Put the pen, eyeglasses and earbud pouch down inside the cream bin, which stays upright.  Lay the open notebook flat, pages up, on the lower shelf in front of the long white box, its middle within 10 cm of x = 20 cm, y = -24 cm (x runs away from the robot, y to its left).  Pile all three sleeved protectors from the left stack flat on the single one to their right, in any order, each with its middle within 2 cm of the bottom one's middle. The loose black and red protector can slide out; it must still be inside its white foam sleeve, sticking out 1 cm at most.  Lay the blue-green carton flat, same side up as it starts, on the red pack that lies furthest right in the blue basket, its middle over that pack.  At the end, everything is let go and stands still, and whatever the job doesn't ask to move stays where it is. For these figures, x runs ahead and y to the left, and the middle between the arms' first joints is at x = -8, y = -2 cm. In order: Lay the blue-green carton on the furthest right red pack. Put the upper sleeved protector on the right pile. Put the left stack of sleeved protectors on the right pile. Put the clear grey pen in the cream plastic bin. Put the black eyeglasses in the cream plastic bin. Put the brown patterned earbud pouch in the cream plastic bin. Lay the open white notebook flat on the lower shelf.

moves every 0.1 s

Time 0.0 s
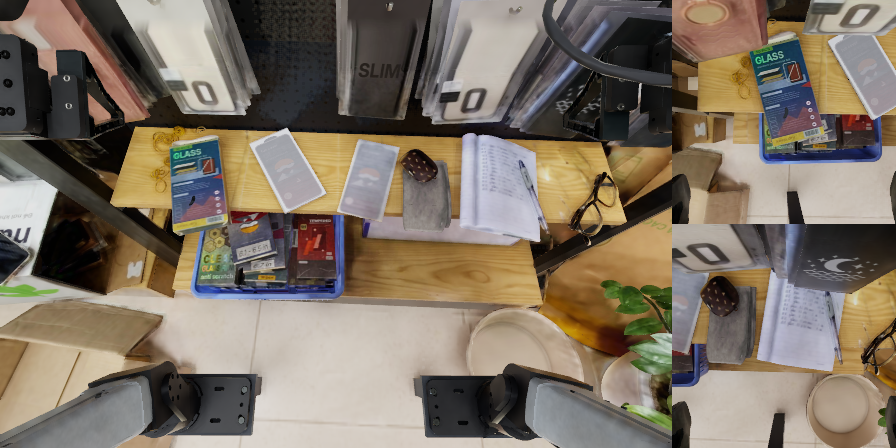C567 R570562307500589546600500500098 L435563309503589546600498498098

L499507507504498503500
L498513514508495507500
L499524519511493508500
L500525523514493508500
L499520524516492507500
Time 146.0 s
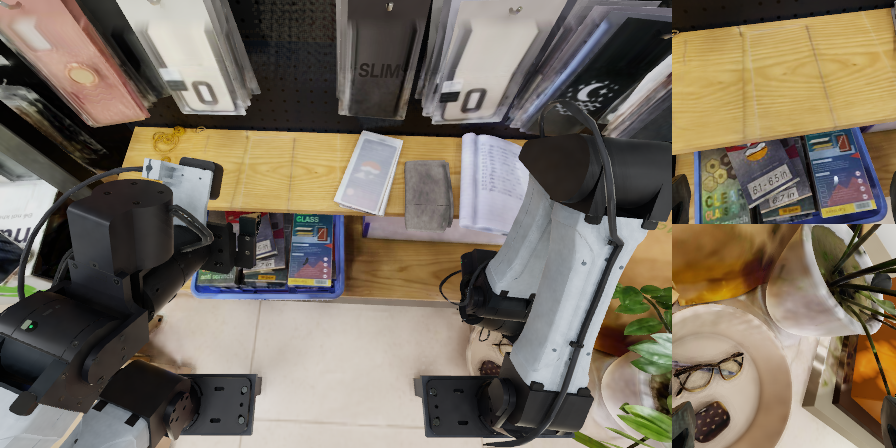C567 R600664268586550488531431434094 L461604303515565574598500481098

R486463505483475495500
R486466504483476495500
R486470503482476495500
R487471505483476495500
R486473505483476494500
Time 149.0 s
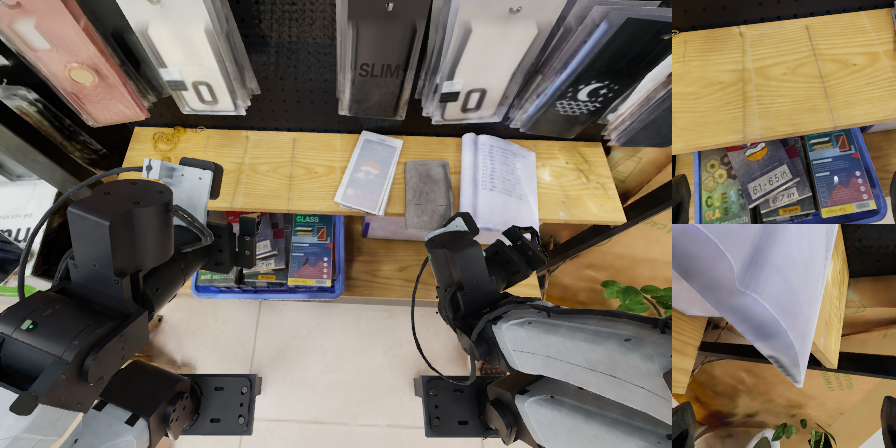C567 R574631298568541561536409521094 L461604303515565574598500481098

R495501507503498504500
R495501507503498504500
R495501507503499505500
R495501507504499505500
R495501507504499505500
R495501507504499505500
R495501507504499505500
R495501507504499505500
R495501507503499505500
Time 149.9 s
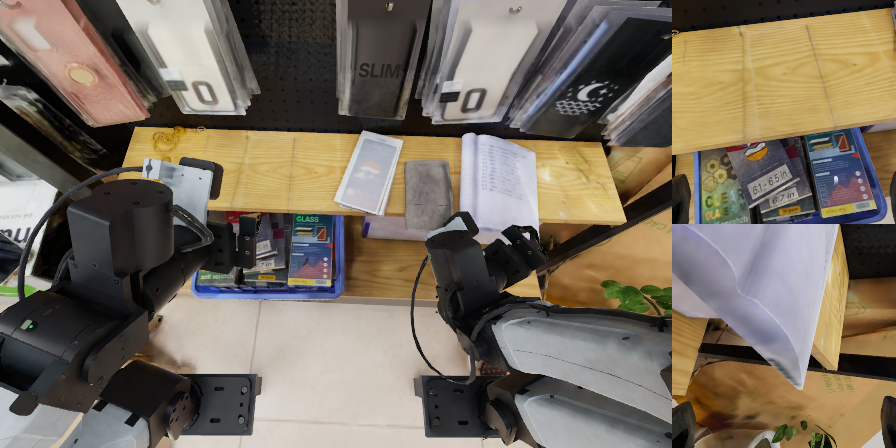C567 R574631298567541562536409521094 L461604303515565574598500481098

R496501506503499504500
R497500505503499503500
R497500504502500502500
R498500503
R499500502
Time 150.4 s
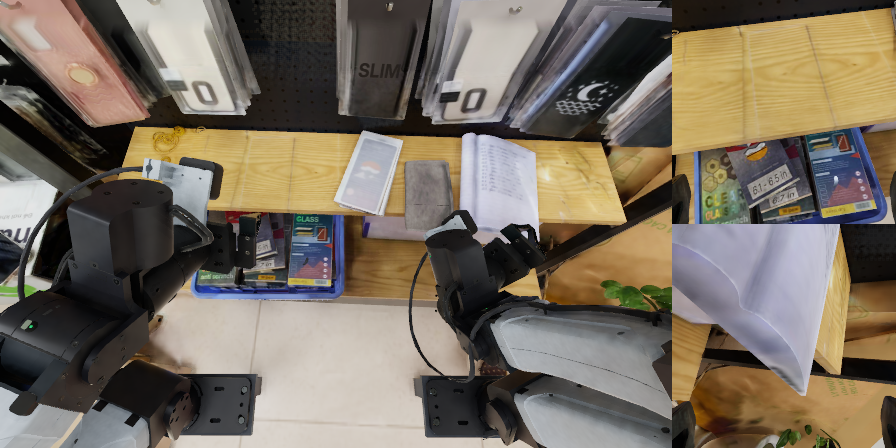C567 R573631299566541563538409519094 L461604303515565574598500481098

R498500502
R498500502
R498500502
R498500502
R498500502
R498499502
R499499502
R499499502
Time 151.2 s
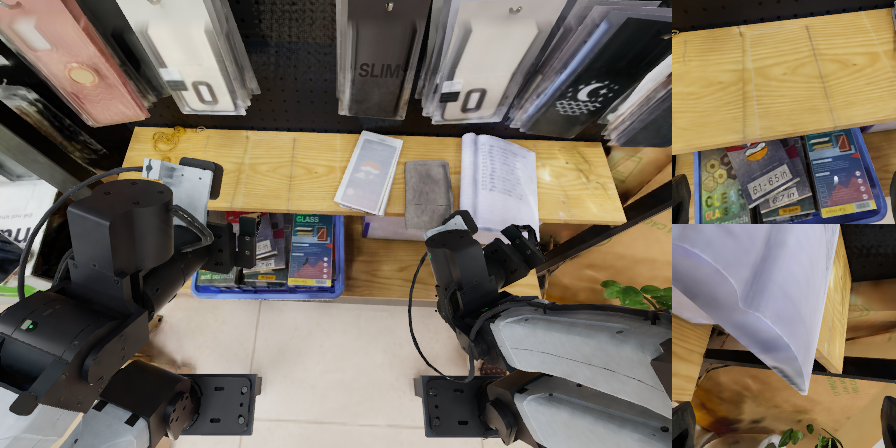C567 R573631299566541563538410519094 L461604303515565574598500481098

R502497507504502498500
R505494512507504495500
R506491516510505494500
R508484519513506494500
R507480521514506494500
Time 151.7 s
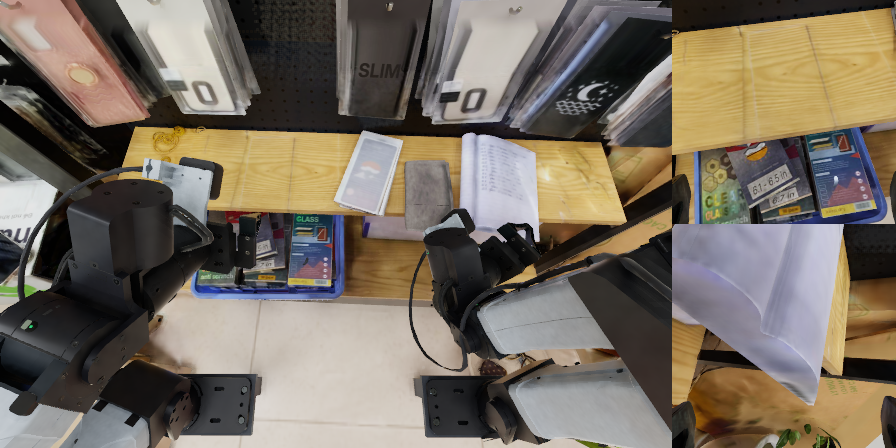C567 R575634301569537562535408516094 L461604303515565574598500481098

R508479521513506494500
R508481520511505494500
R508483519509505495500
R506485515507504496500
R505486513506502497500
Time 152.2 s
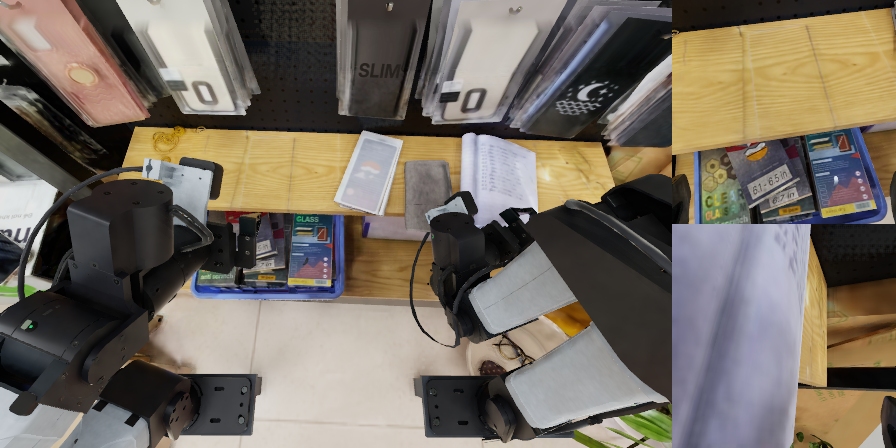C567 R576631308573529562533406506094 L461604303515565574598500481098

R504489511504501498500
R504492510
R501494506500499499500
R500497501
hold
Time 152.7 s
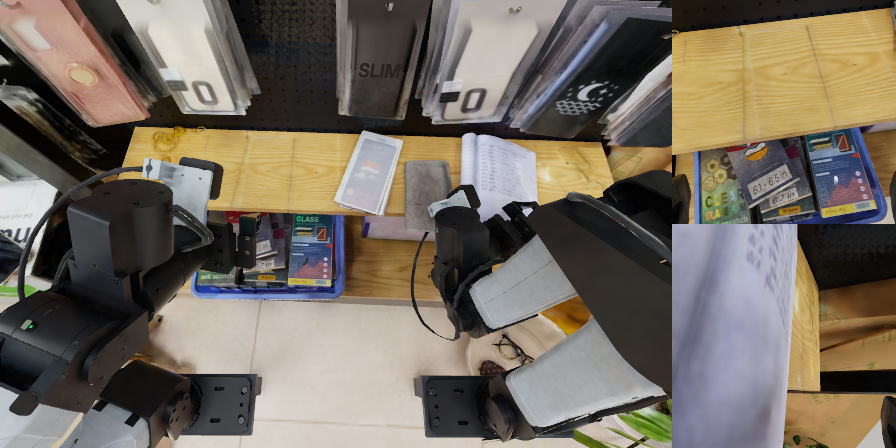C567 R577629310574527562532405504094 L461604303515565574598500481098

hold
hold
hold
hold
R500498499
R500497500
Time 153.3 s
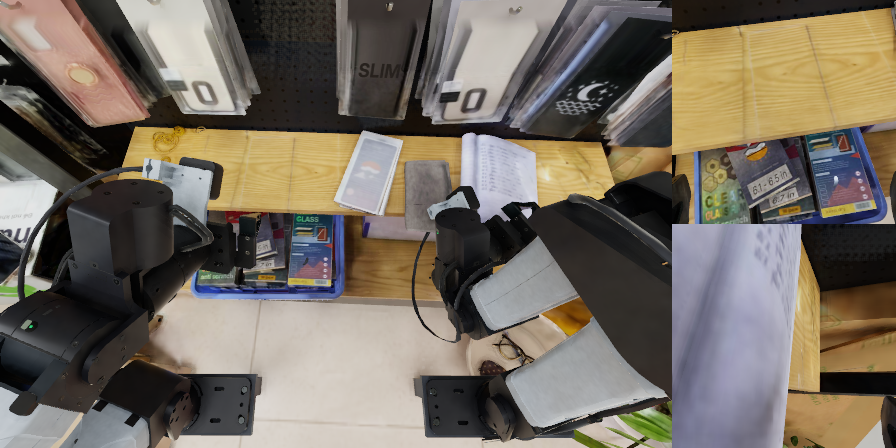C567 R577629310573528562531405506094 L461604303515565574598500481098

R500497501
hold
hold
hold
R501497500499500500491
R502497499498500500491
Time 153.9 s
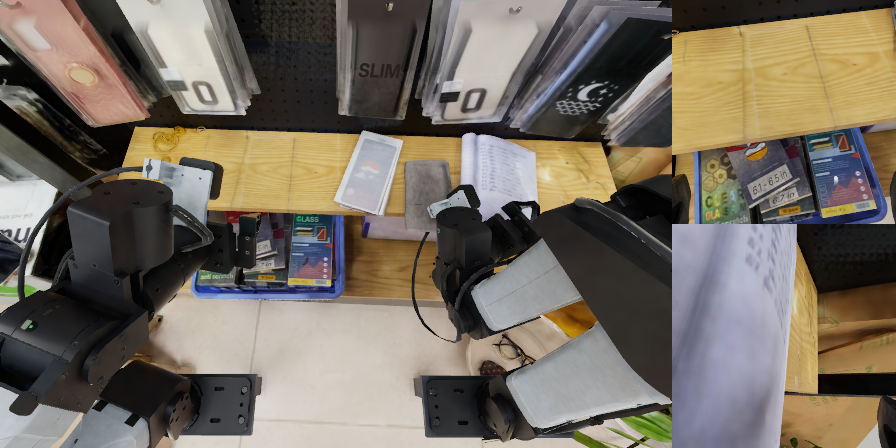C567 R577628310573528563532405505088 L461604303515565574598500481098

R502495500498500500482
R501495501497500499484
R500495504497500499482
R500495507496499499483
R499496509497499500482
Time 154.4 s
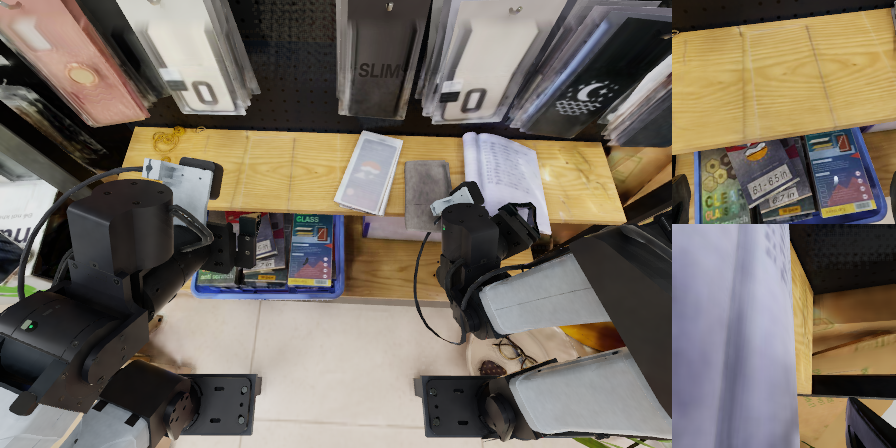C567 R578626310572529563532405507056 L461604303515565574598500481098

R499495511498499500482
R498496508501500500487
R500496505502502500494
R500496504503502500482
R500496504503502500482
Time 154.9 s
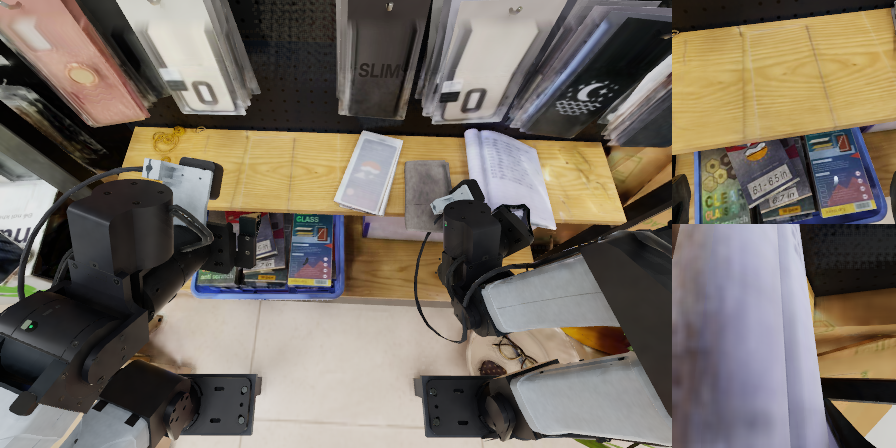C567 R578626311572529563531405509030 L461604303515565574598500481098

R499496504503502500482
R499497504502502500482
R499497504502502500491
R499498504502501500491
R498487507504501501491
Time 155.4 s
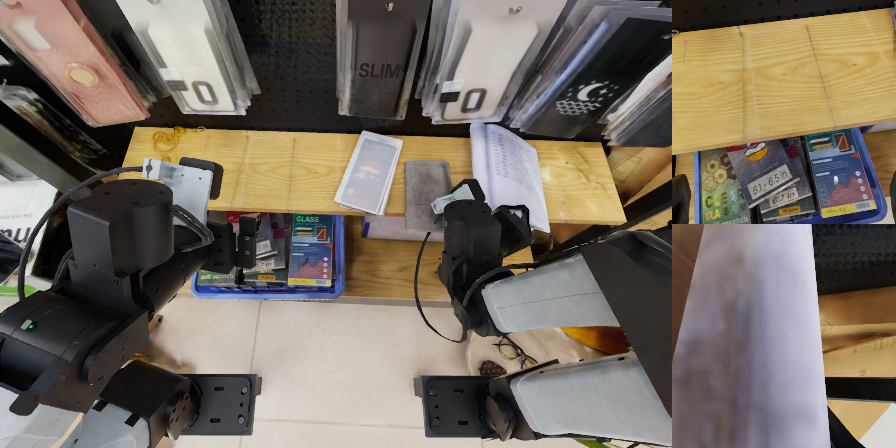C567 R578625311572529563531405508026 L461604303515565574598500481098

R496476510506501502490
R498463505508503502490
R499455500510505501490
R504461484508508500490
R509471470504511498490
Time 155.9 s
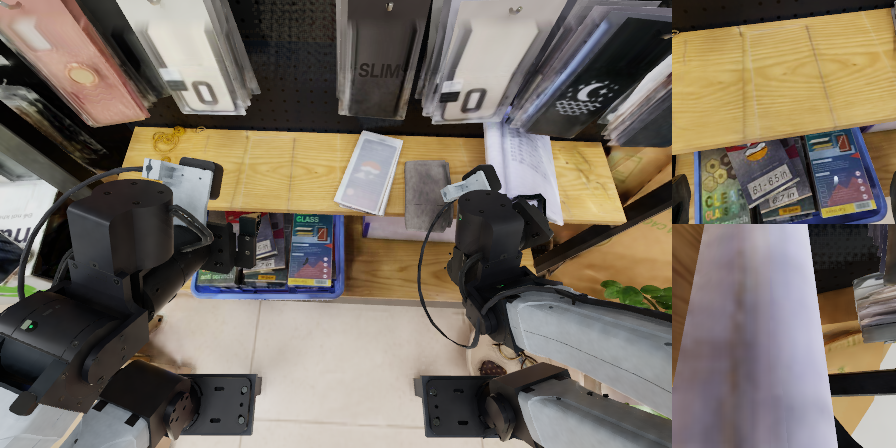C567 R578613309572525564534406499025 L461604303515565574598500481098

R508483474501511497490
R513492470502516496490
R517496466503521496490
R519497464504524494490
R520496465505525492490
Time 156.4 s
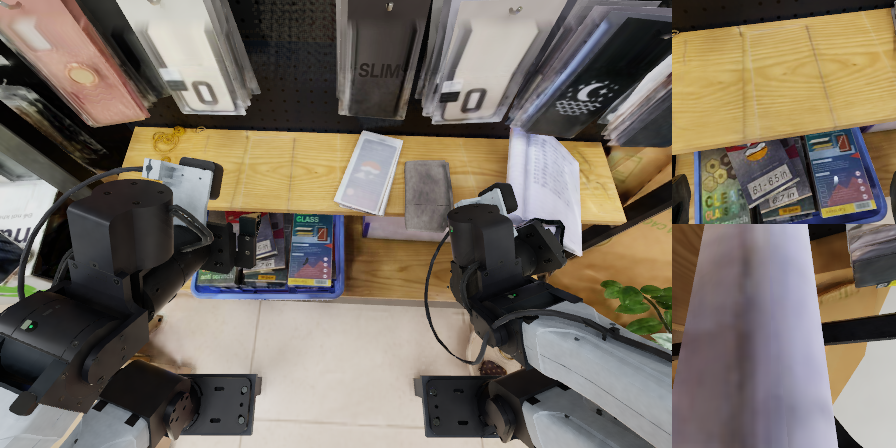C567 R582614298582526551532405497025 L461604303515565574598500481098

R517492471507522491490
R514491473508519490490
R512488476509515491490
R509485480509513490490
R507486483507510492490
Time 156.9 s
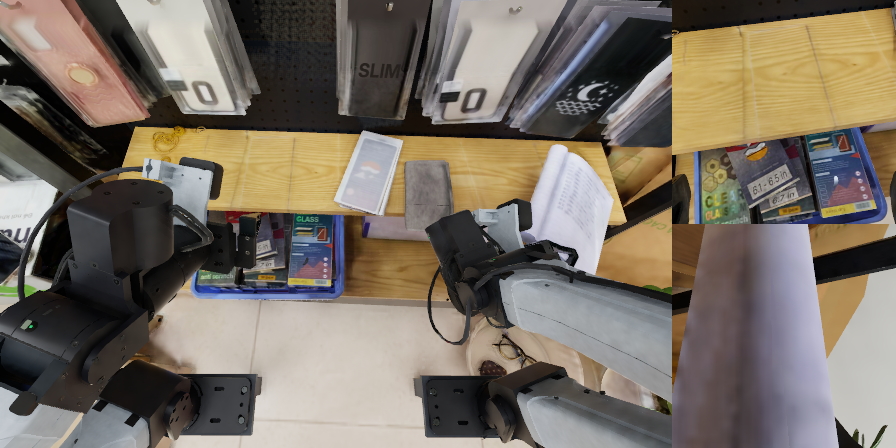C567 R587617289592524532529405489025 L461604303515565574598500481098

R505488485505509493490
R503486490505505493490
R501488492503503495490
R500490494502502496490
R499492495500502497490
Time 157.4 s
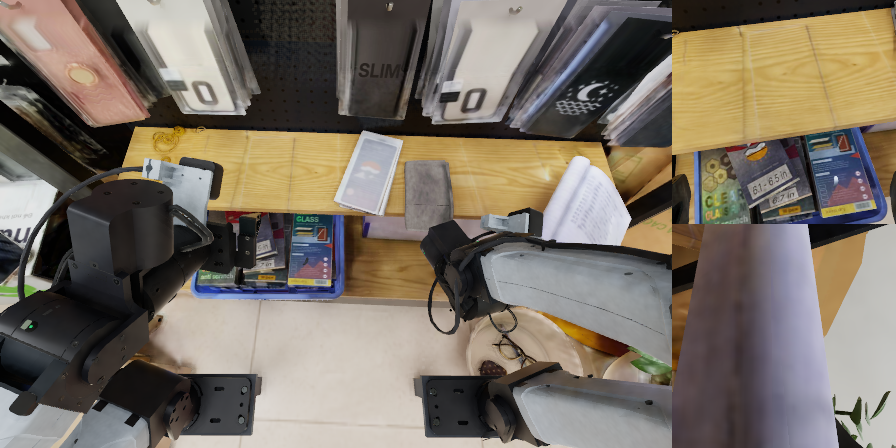C567 R588618284594524524529406481025 L461604303515565574598500481098

R498492497498502497490
R498492498498501496490
R498491499498500495490
R499491499497500495490
R499489499497499495490
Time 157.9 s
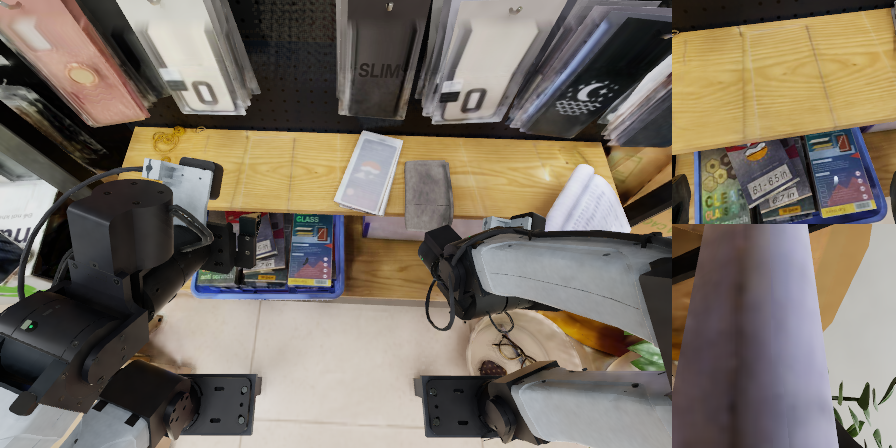C567 R588619282594527520531407479025 L461604303515565574598500481098

R499489500497499494490
R499490503500498495490
R498490506503498495490
R498490507502497495490
R498490507502497495490
